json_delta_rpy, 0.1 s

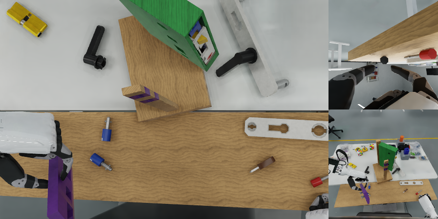R 226 -349 27, 62 -55 -56, 69 72 5, 26, tips -3 113 204, -4 159 210, -13 120 143, -34 125 144, -52 130 146. L 220 139 239, -71 -38 -60, 55 -83 -12, 18, tips 11 116 205, 12 155 209, 20 119 144, 41 125 145, 59 131 146. Camera 317 -162 859, 6 22 -97, 12 -97 -21

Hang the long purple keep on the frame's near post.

{"right": {"position": {"x": -0.3, "y": 1.2, "z": -0.8}, "rotation": {"roll": 0.2, "pitch": 0.1, "yaw": -0.2}, "grip": 0.22}, "left": {"grip": 0.00}}
